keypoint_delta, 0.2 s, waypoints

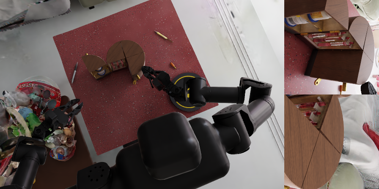R 9 1144 287, -70 38 61, 65 -1 76, 0. L -316 1126 108, 61 47 64, 72 0 -69, 17. Camera 1349, 0 99 13, 100 0 0

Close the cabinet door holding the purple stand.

R495499498499500498498500498 L500500500497500503503500497
